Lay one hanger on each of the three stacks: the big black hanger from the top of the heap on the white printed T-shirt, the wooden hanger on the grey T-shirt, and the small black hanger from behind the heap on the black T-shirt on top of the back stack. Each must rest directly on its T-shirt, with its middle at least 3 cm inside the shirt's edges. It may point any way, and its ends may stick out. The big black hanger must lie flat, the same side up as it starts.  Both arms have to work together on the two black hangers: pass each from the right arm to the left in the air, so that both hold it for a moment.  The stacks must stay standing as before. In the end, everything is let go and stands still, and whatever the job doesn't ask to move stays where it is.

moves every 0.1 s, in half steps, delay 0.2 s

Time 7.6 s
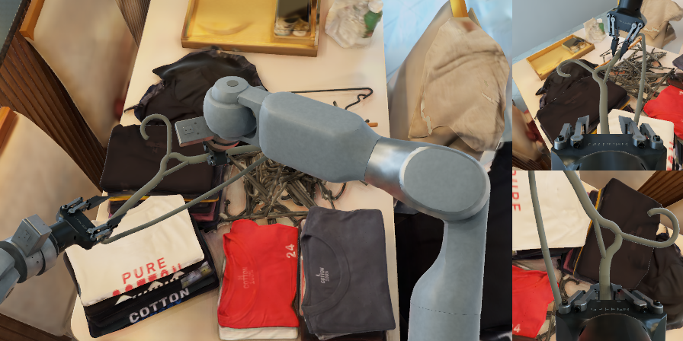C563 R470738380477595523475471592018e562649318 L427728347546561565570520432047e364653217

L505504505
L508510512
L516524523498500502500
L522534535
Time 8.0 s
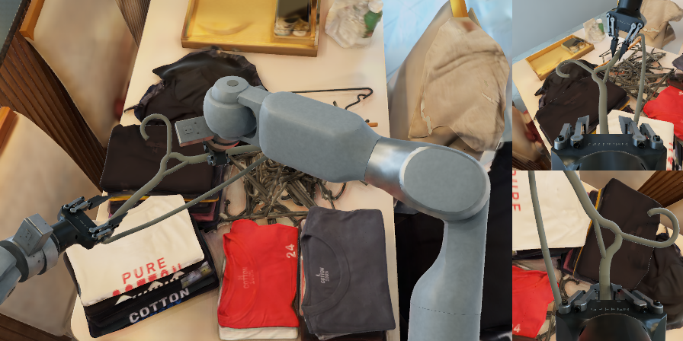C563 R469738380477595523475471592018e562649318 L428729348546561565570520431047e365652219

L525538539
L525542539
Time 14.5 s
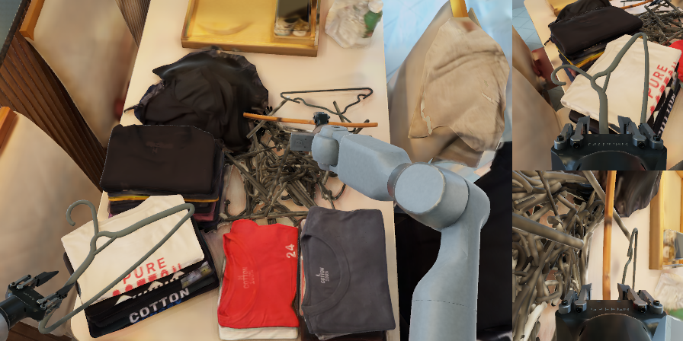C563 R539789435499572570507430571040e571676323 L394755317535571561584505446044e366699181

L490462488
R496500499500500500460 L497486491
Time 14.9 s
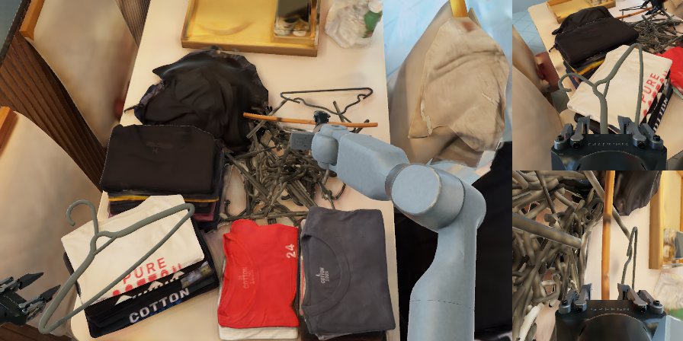C563 R539790436499572570507430571034e570676323 L392746314535571561584506446044e367700179

R498502498498500500488 Le496484497
R498502500498500500488
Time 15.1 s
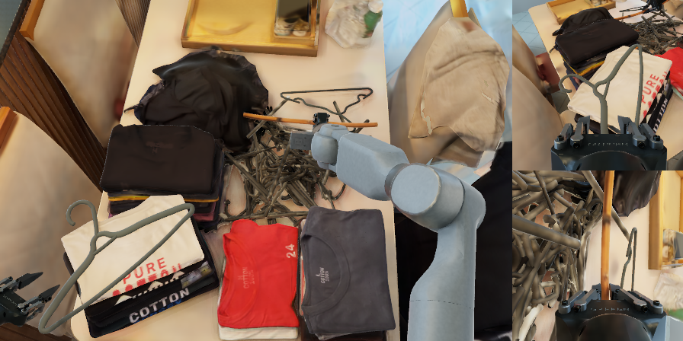C563 R539789436499571570507430571013e570676323 L392746314535571561584505446044e367700178

R500500500500500500488
hold
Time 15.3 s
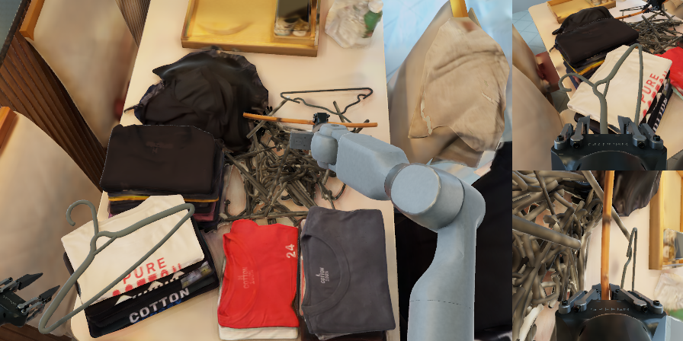C563 R538790436499572570507431572013e570676323 L391746314534571561584506446044e367699178

hold
hold
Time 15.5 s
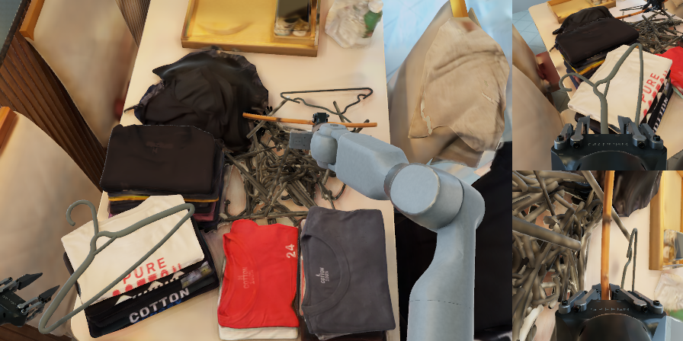C563 R538790436499572570506430572013e570676323 L392746314534571561584506446044e367699178

hold
hold
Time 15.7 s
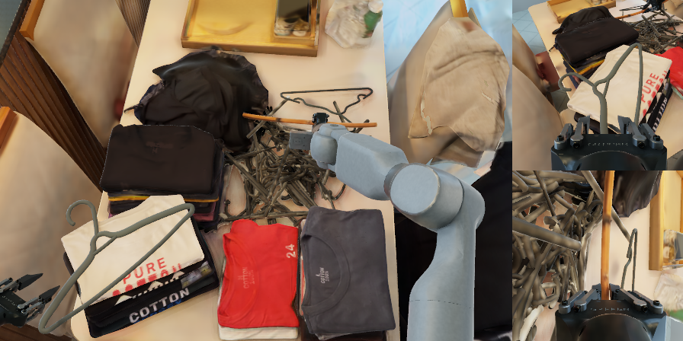C563 R538790436499572570506430572013e570676323 L392746314534571561584506446044e367699178

hold
hold
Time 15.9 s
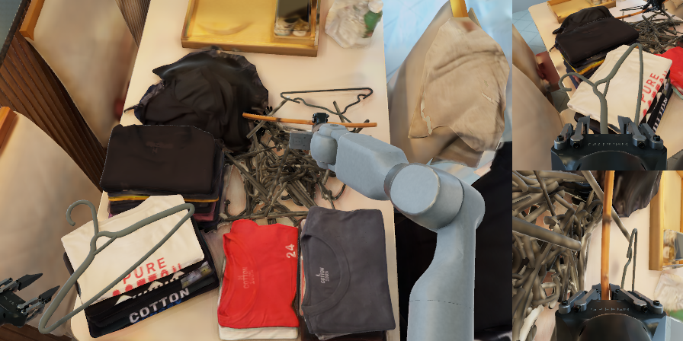C563 R538790436499572570507430572013e570676323 L392746314534571561584506446044e367699178

R501488496
R501476492
R501444484
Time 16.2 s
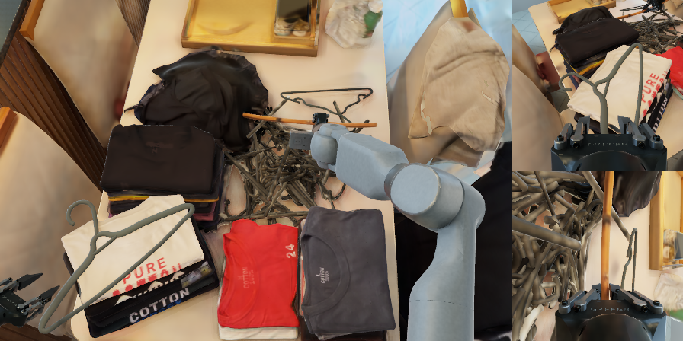C563 R538789435499572569507431572013e571676323 L392746314534571561584506446044e367699178

R502418480
R504400458496494499490
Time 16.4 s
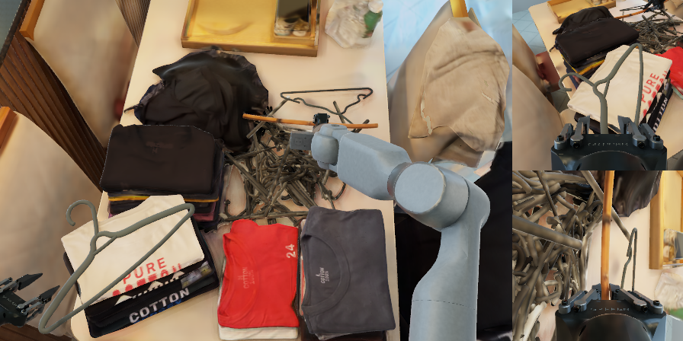C563 R539786433500573569507431572013e573671322 L392746314534571561584506446044e367699178

R506396436490490498490
R513414407480484496490
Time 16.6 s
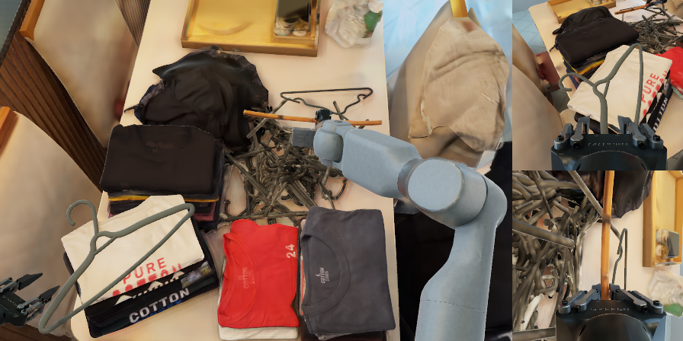C563 R539776429499573568505432573013e577663319 L392746314534571561584506446044e367699178

R512436386474480495490
R517460373469476492490
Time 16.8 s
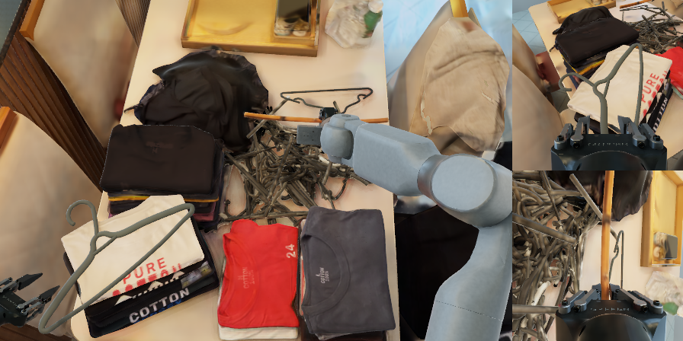C563 R540767420496578562501438578013e583653314 L392746314534571561584506446044e367699178

R516472367467474492490
R518476367465474494490
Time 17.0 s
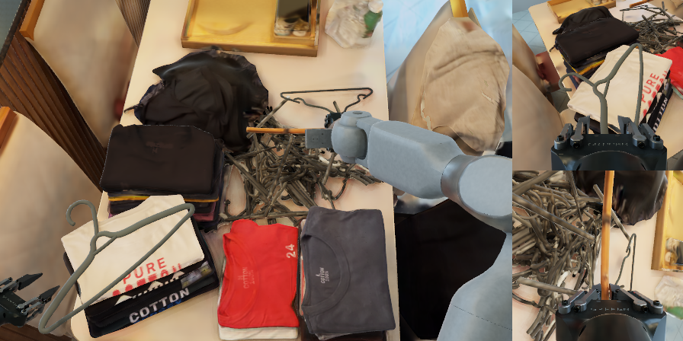C563 R542763406493585552492448585013e587645309 L392746314534571561584506446044e367699178

R518476365465474494490
R520476369467474492490
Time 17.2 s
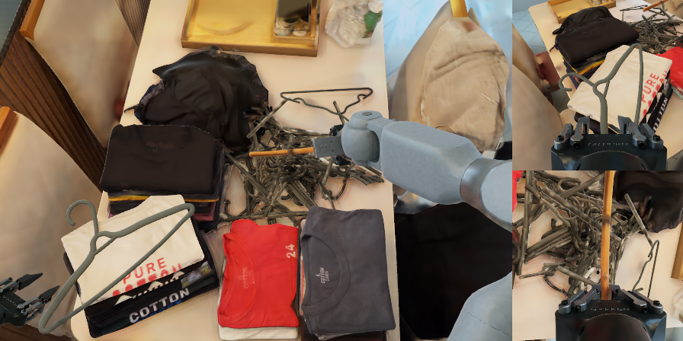C563 R543762392491592539482460590013e590638303 L392746314534571561584506446044e367699178

R518478367467474492490
R520478367465474492490e529478461
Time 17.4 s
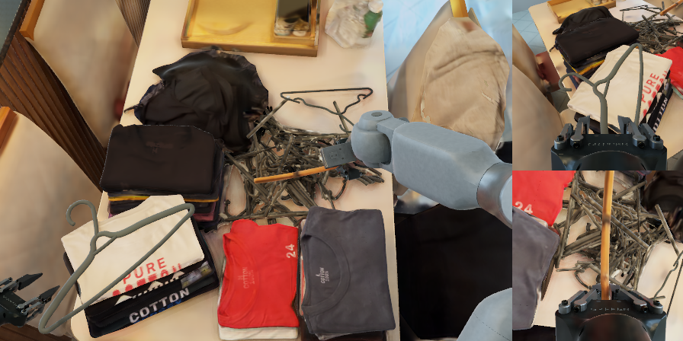C563 R545760378491596526472473592013e592634299 L392746314534571561584506446044e367699178

R520478367465474492490e533486465
R513478370466474496490
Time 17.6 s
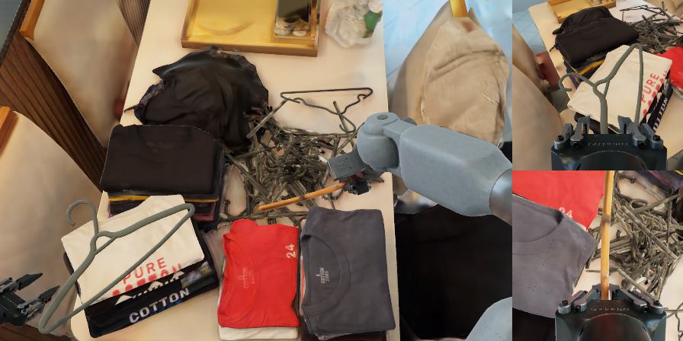C563 R548758363493599511463487592013e595631295 L392746314534571561584506446044e367699178

R514478368467474494490
R518494377469476492490
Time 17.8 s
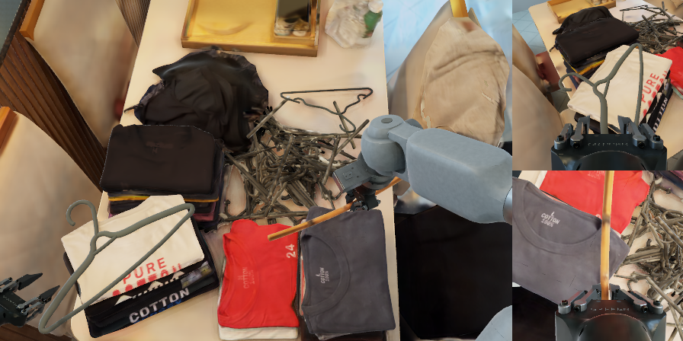C563 R549756349494600498454499589013e597630292 L392746314534571561584506446044e367699178

R517508385469478494490
R511544429480486496490e507524519
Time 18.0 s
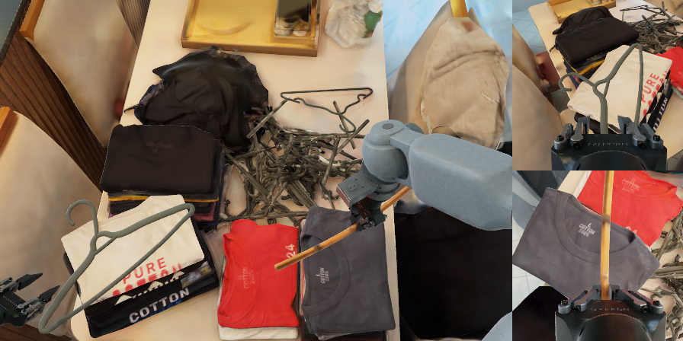C563 R551755336497599485446511584013e598628290 L392746314534571561584506446044e367699178

R505576472494494497490e504542535
R500568488
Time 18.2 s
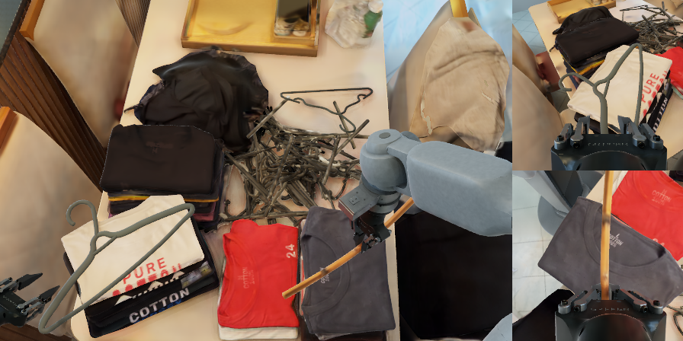C563 R553758328500597478442518579013e598630291 L392746314534571561584506446044e367699178

R499546494
R498526502
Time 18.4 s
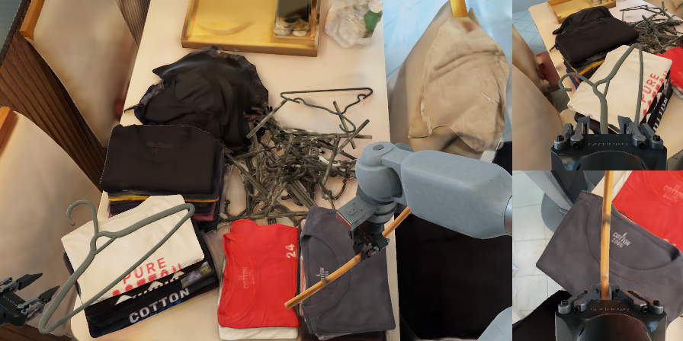C563 R553766326501597476441520579013e598634294 L392746314534571561584506446044e367699178

R499516504
R499506506
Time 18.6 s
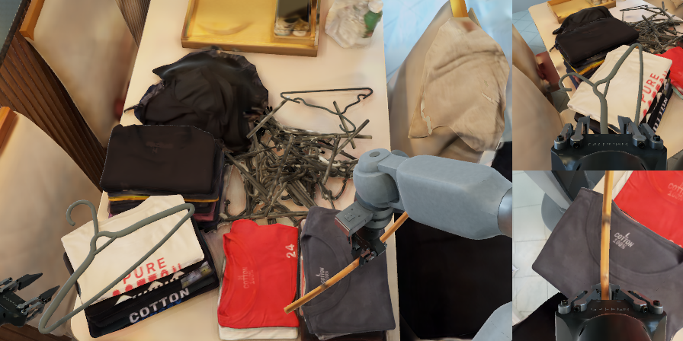C563 R553769325501597476441520579013e598635296 L392746314534571561584506446044e367699178

R499502506
R499500506
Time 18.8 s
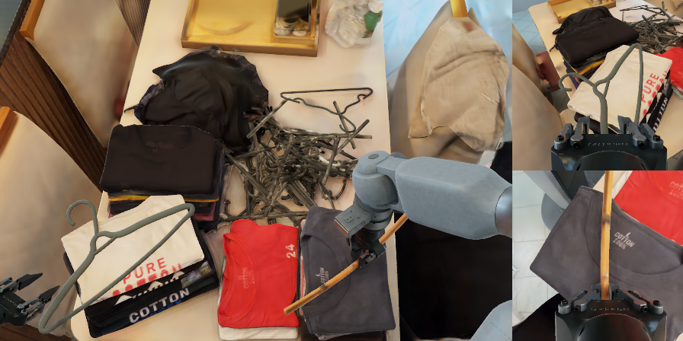C563 R553770326501597476441520579013e597636297 L392746314534571561584506446044e367699178

R499498506
R501498506
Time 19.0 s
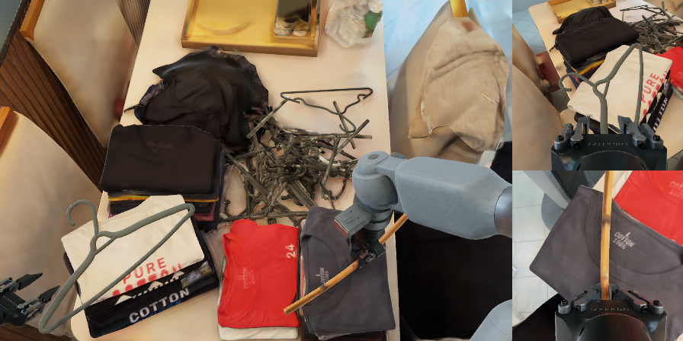C563 R553770326501597476441520579013e597636297 L392746314534571561584506446044e367699178

R501498506
hold
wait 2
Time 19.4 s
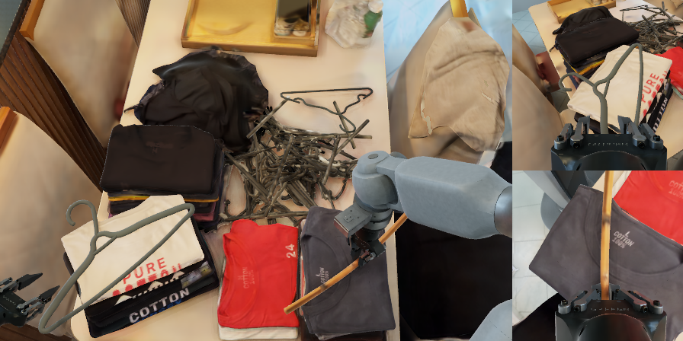C563 R553770326501597476441520579013e597636297 L392746314534571561584506446044e367699178

R500500500500500500527
R500500500500500500527
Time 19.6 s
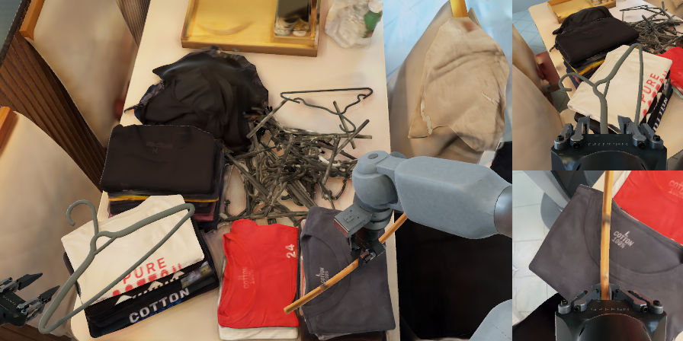C563 R553770326501597477441519579013e597636297 L392746314534571561584506446044e367699178

R500500500500500502522
R498500502500500502507
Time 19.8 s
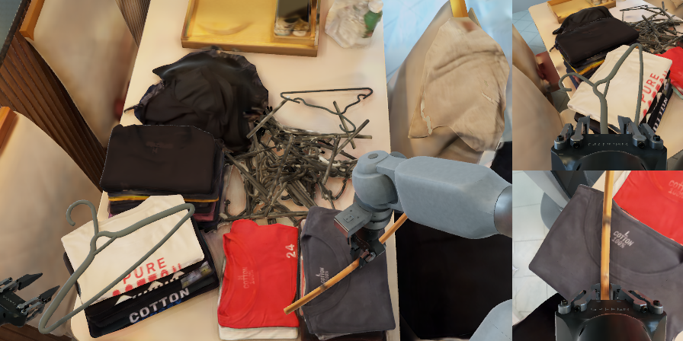C563 R553770326501597476441520579032e597636297 L392746314534571561584506446044e367699178

R500488500
R500476500
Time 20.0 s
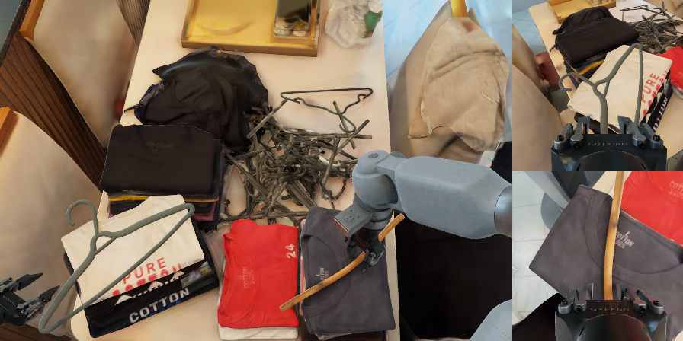C563 R553770326500597476441519578038e597636296 L392746314534571561584506446044e367699178

R500448498
R501428496
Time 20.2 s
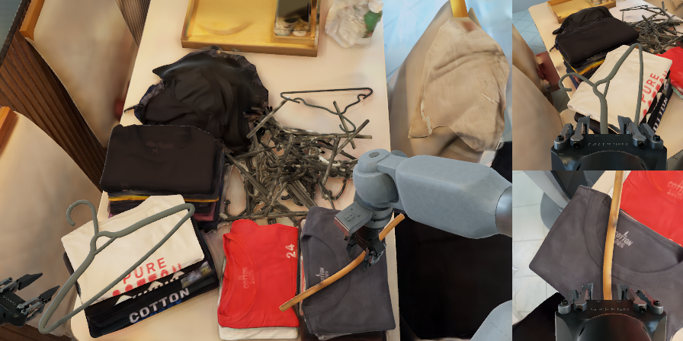C563 R553768327500597477441519579038e598635295 L392746314534571561584506446044e367699178

R498414522506506503500
R498410544509514504500
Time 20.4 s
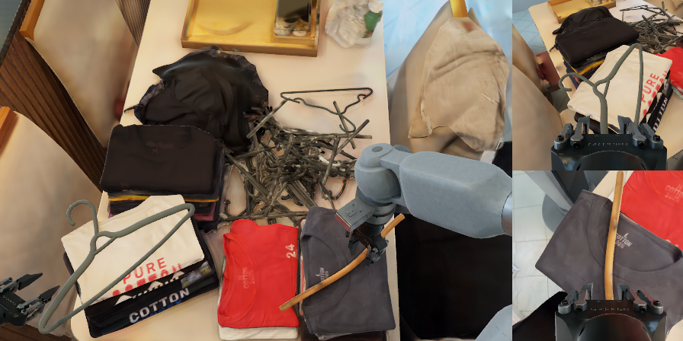C563 R553763327501597477441519579038e599633293 L392746314534571561584506446044e367699178

R498452589519526508500
R496494621526534511500e525530507
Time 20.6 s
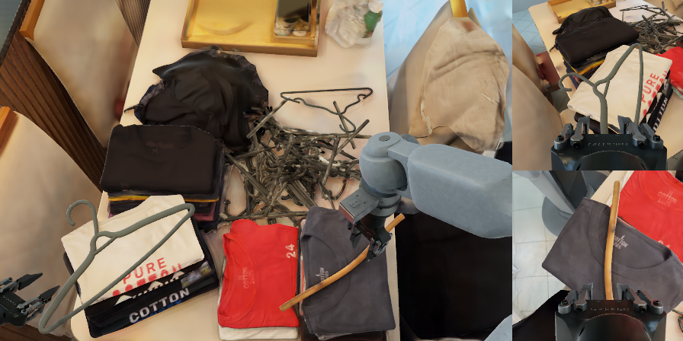C563 R552751330498598479445516582038e600629288 L392746314534571561584506446044e367699178

R502518624525538511500e525544519
R498522624524538513500
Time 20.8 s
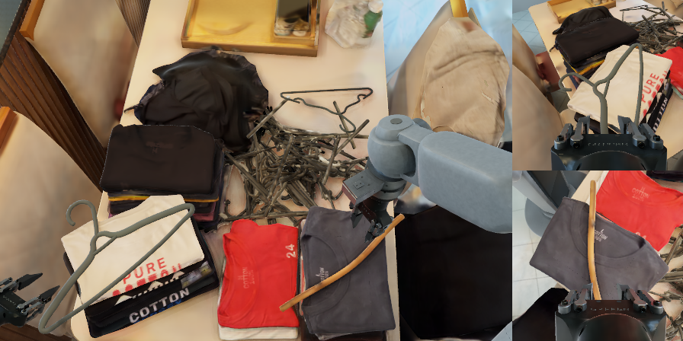C563 R552750343493599490455505589038e602631288 L392746314534571561584506446044e367699178

R498526624524538513500
R500530624525538511500
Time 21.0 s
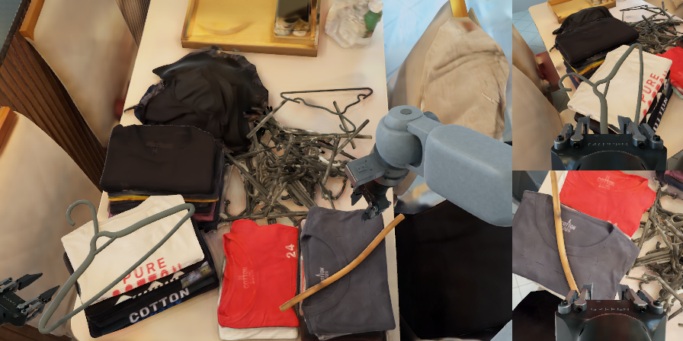C563 R551752357488599501468495595038e604635290 L392746314534571561584506446044e367699178

R500536622525536511500
R498540622524536513500e503556537
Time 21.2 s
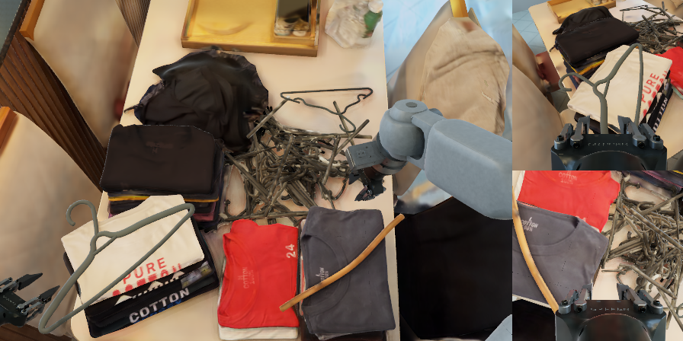C563 R551755371485598513482484597038e604638293 L392746314534571561584506446044e367699178

R501546620524536513500e501564541
R501548618522536512500
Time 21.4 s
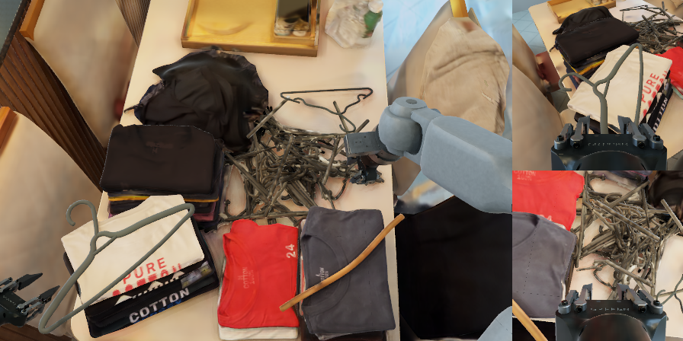C563 R551758384483595525495474596038e603644297 L392746314534571561584506446044e367699178

R500552612521534510495
R500552612523534508495
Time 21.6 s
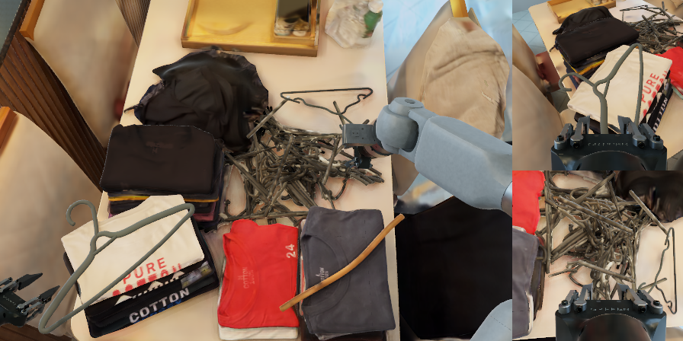C563 R551762397483592536510465593038e602650302 L392746314534571561584506446044e367699178

R498556609523534510495
R498560611523534510500
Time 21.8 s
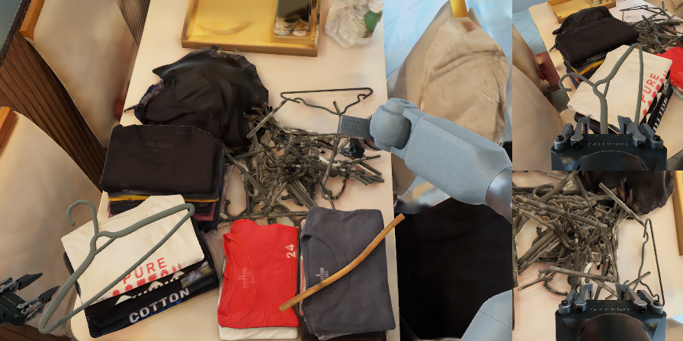C563 R551767409485587547523457587035e600656306 L392746314534571561584506446044e367699178

R500556600519530509500
R498550587517526509500
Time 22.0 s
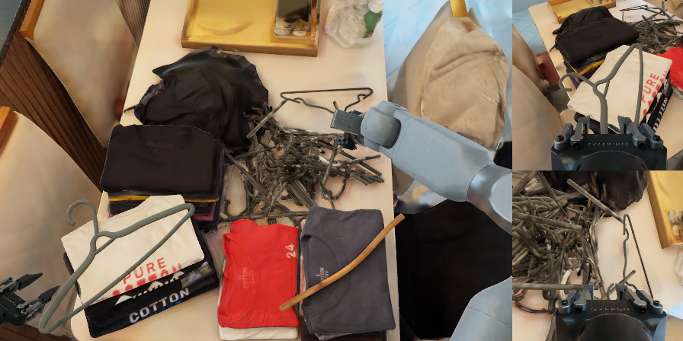C563 R551772422488582556535450579033e596663311 L392746314534571561584506446044e367699178

R503532564513518506500
R501524537508512503500
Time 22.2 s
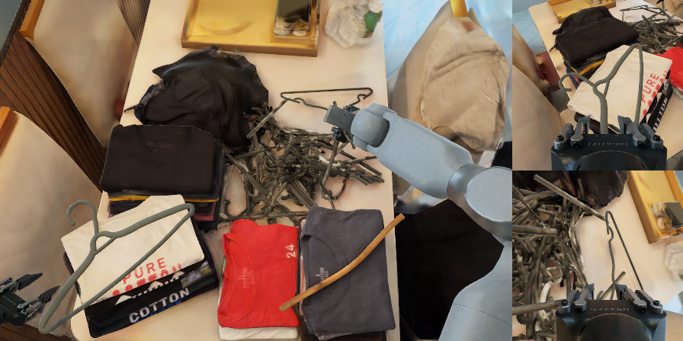C563 R550776431492578563544447572033e591670315 L392746314534571561584506446044e367699178

R501510516502506500500
R497506504
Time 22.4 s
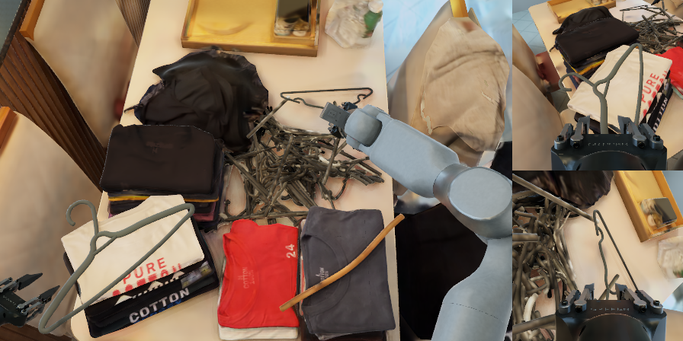C563 R551779435494575565548445568033e589674317 L392746314534571561584506446044e367699178

hold
R502504498
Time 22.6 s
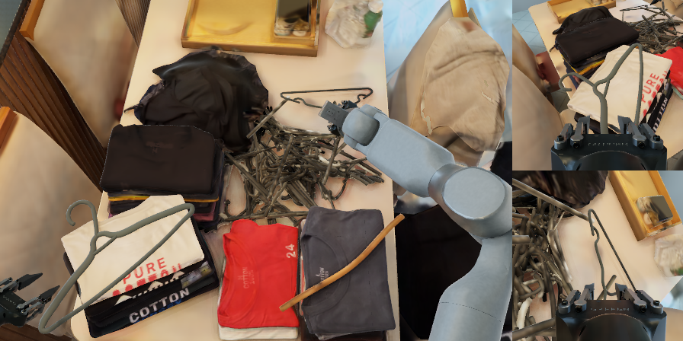C563 R550779436494575565548445568033e588675317 L392746314534571561584506446044e367699178

R501506496
R501506496
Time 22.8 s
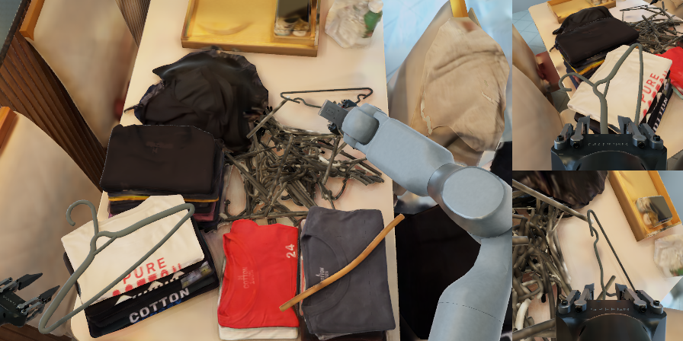C563 R550779436494575565548445568033e587675318 L392746314534571561584506446044e367699178

R501504496
hold
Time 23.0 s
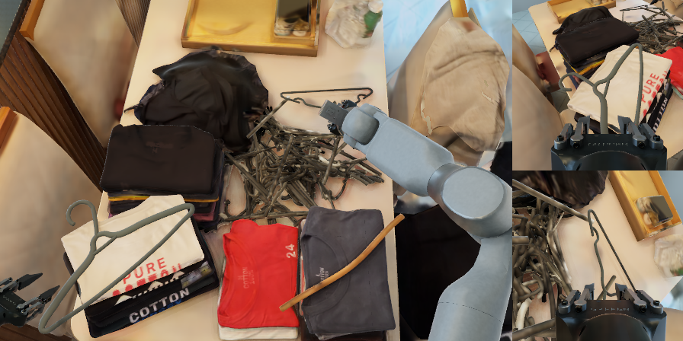C563 R550779436494576565548445568033e587675318 L392746314534571561584506446044e367699178

hold
hold
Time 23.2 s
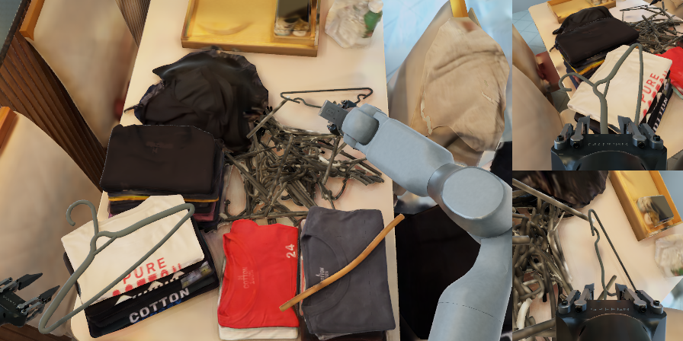C563 R550779436494576565548445568033e587675318 L392746314534571561584506446044e367699178

hold
R499506506
R498514510
R498528524
R496538534502500502500
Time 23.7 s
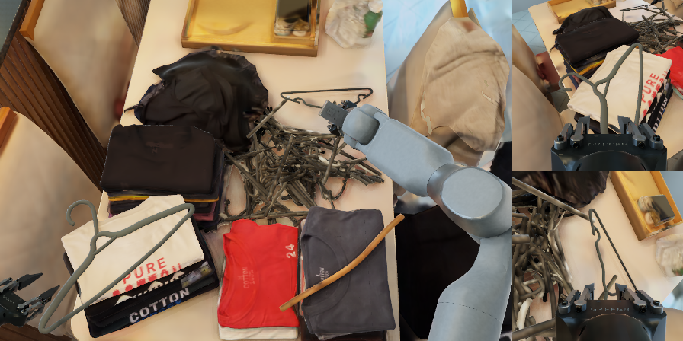C563 R550781436494576565548445568033e586676318 L392746314534571561584506446044e367699178

R499544540
R503544541
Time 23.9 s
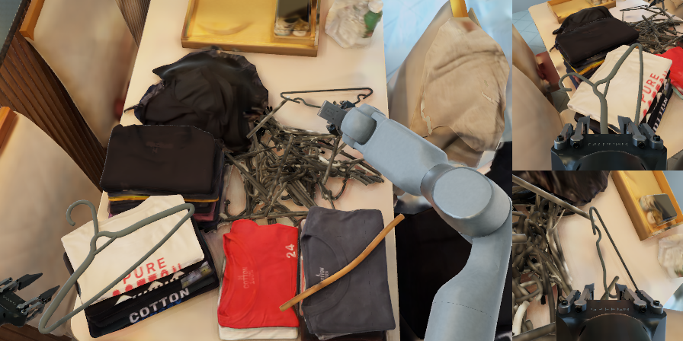C563 R550784439493576565548446569033e584679319 L392746314534571561584506446044e367699178

R502532535
R501520527
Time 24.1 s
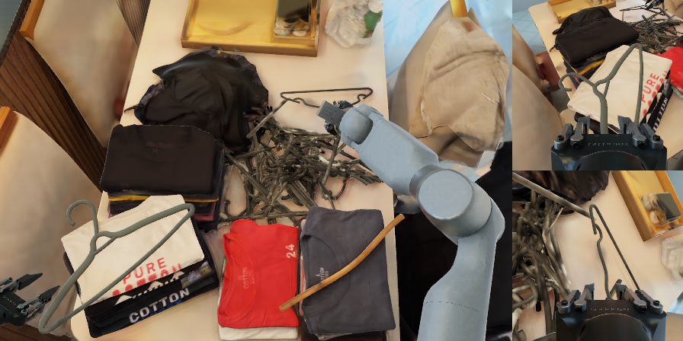C563 R550790443493576565548446569033e579685321 L392746314534571561584506446044e367699178

R501510518e470512507
R500506512e475504506
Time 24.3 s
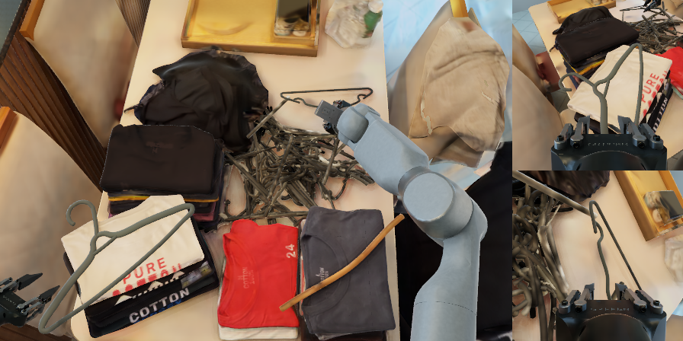C563 R549792445493576565548446569033e575688322 L392746314534571561584506446044e367699178

R503502507
R503498505
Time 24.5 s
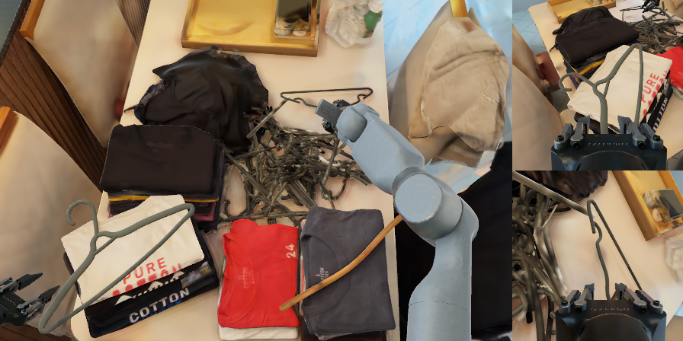C563 R549793446493576565549446568033e572690322 L392746314534571561584506446044e367699178

R502500500500500498467
R500500500500500498467
